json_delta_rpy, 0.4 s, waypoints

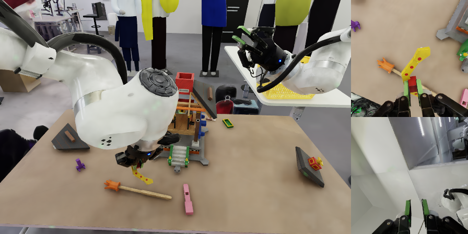R 501 -156 457, -12 85 51, -26 47 -84, 23. L 294 134 123, 29 24 -93, 49 -87 -8, 16. Camera -101 18 577, 82 1 -57, 3 -100 2

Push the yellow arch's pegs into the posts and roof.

{"left": {"position": {"x": 5.3, "y": 6.9, "z": 4.5}, "rotation": {"roll": 10.0, "pitch": -3.1, "yaw": -13.3}, "grip": 0.00}}
